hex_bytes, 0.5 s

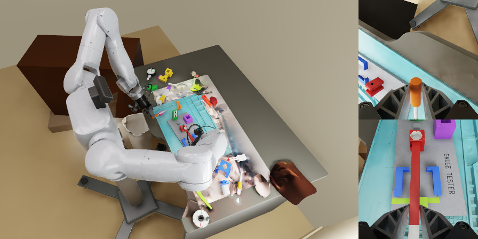R 84 1040 575, -23 86 45, 89 0 46, 12. L -150 1048 762, 48 83 -28, -58 54 61, 13. Camera 1118, 0 82 57, 100 0 0

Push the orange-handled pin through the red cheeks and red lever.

A958359498218007CAFFF8B461D986A9286B844FFF
